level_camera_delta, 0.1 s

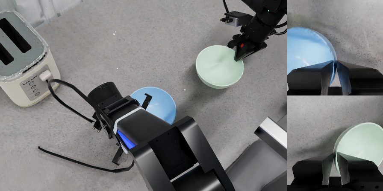R 258 842 525, -28 94 -19, -81 -34 -47, 8. L -10 840 311, 18 94 28, -47 34 -82, 7. Camera 943, 0 90 44, 100 0 0

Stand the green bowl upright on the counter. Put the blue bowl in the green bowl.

R466507494501502500492 L502499496500497500493
